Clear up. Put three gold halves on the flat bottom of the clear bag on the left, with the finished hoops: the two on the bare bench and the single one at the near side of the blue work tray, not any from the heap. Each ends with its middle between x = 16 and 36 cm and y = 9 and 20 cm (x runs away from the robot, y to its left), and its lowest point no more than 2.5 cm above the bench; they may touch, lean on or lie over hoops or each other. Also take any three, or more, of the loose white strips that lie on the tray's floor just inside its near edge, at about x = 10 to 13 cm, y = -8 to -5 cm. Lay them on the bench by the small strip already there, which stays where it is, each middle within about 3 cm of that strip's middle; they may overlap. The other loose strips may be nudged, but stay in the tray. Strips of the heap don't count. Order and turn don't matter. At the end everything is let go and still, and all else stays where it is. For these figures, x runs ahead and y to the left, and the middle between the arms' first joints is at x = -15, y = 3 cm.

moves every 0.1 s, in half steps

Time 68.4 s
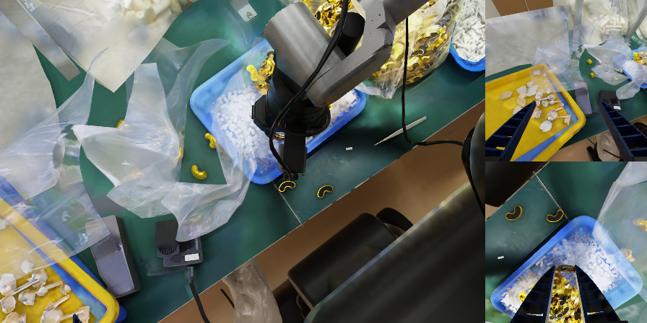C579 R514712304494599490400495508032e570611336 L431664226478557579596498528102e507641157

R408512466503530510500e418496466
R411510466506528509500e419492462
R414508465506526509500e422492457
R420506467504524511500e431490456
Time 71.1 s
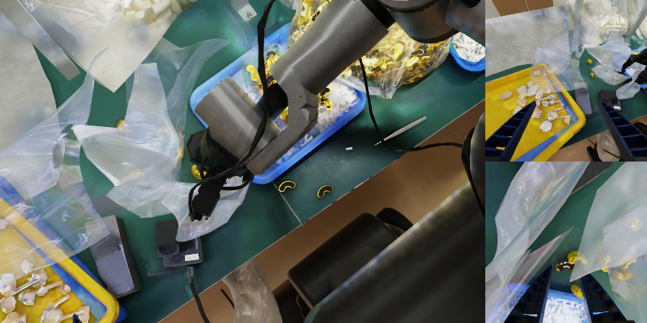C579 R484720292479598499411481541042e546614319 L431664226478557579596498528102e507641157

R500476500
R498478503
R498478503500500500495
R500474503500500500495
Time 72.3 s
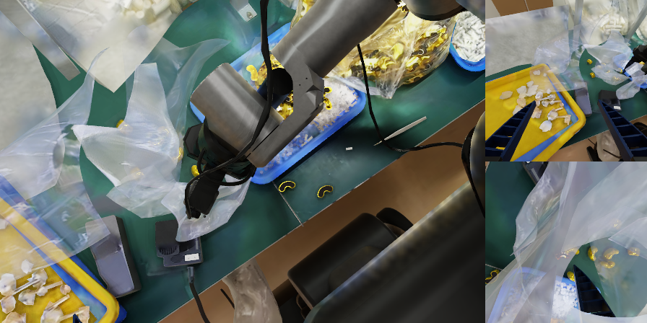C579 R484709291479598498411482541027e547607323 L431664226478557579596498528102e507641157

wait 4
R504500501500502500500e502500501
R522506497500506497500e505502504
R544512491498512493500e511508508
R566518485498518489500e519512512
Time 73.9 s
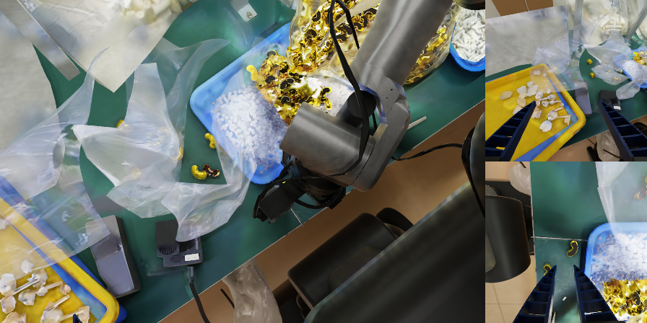C579 R528714283498600501439498579027e561614330 L431664226478557579596498528102e507641157

R566494479499520494500e526510509
R549494484498514496500e520508507
R531496488497508498500e514504505
R514500495e506502502
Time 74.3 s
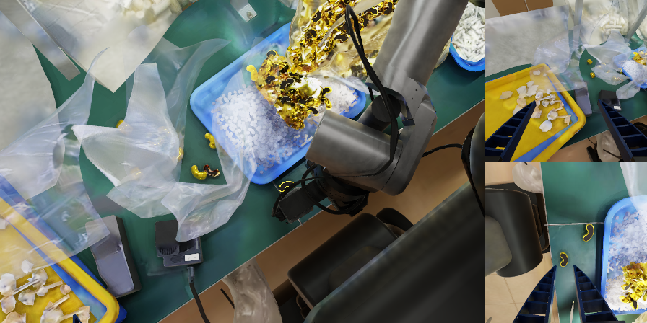C579 R536713281500600500447500585027e565615332 L431664226478557579596498528102e507641157

R504502498
hold
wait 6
R500512500
R500524500
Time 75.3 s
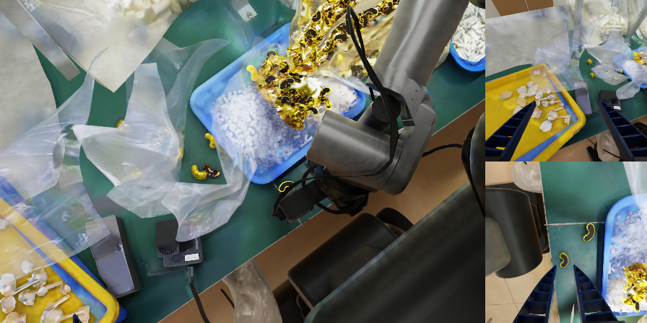C579 R536714281500600500447500585027e565616332 L431664226478557579596498528102e507641157

R501528498
R500528497
R500524497
R502522497
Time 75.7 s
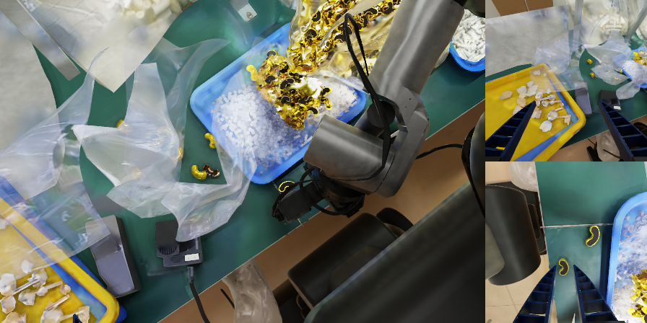C579 R536720281500600500447500585027e565619330 L431664226478557579596498528102e507641157

R501518496
R501512496
R500506497500500500495
R500502497500500500495
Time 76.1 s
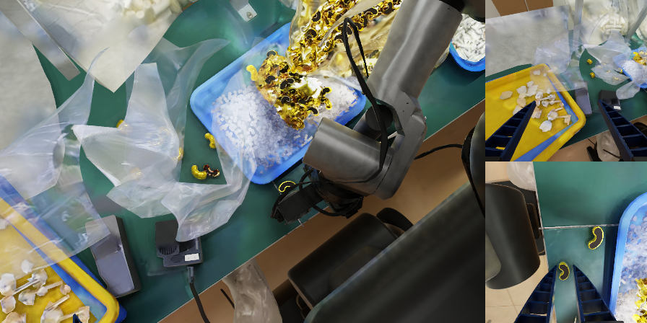C579 R536722281500600500447500585024e565620330 L431664226478557579596498528102e507641157

R500500497500500500492
R500500497500500500492
R500500497500500500492
R500500500500500500493
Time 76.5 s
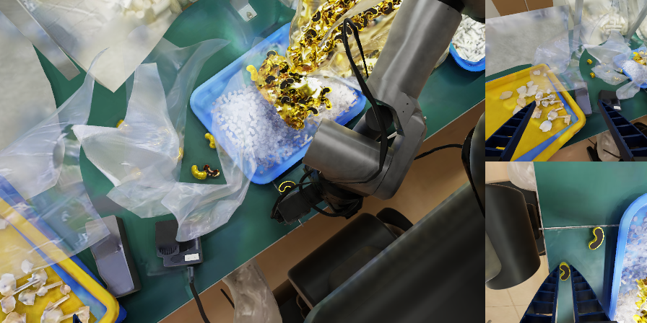C579 R536722281500600500447500585016e565620330 L431664226478557579596498528102e507641157

R500500500500500500493
R500500500500500500495
R500500500500500500495
R500490500500500500506
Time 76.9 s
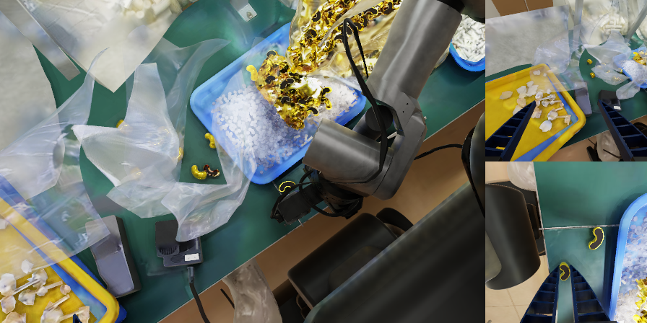C579 R536722281500600500447500585015e565620330 L431664226478557579596498528102e507641157

R500480500
R498470499
R497468500
R497468500
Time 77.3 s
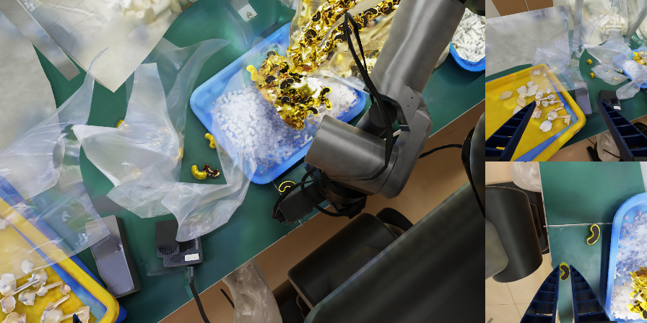C579 R537717281500600500447500585016e565618331 L431664226478557579596498528102e507641157

R499468502
R499468502
R496468502
R496468502e484466505
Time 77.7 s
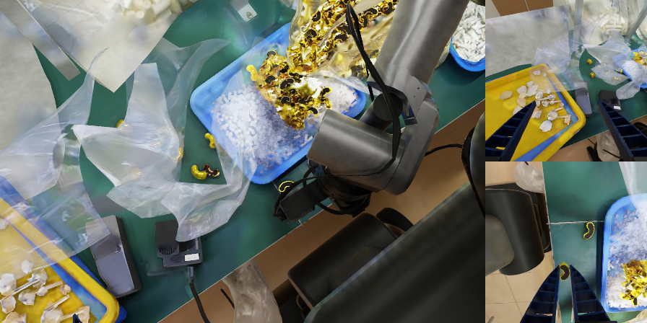C579 R537710281500600500448501585016e564614332 L431664226478557579596498528102e507641157

R497480500e482468504
R498492503
hold
hold
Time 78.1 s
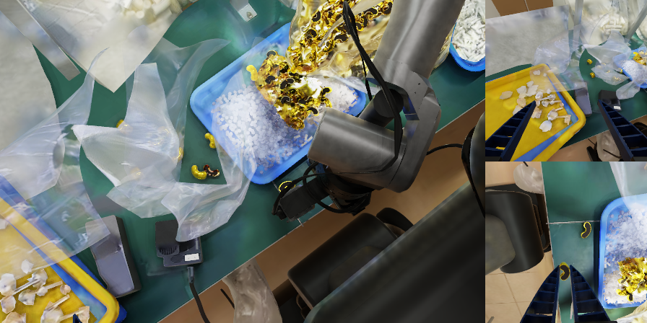C579 R536709281500600500448500585016e562610333 L431664226478557579596498528102e507641157

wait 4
R493502502e497498498
R471510506499498502500e489496494
R438518516499496504500e479494492
R410520527498498509500e471490486
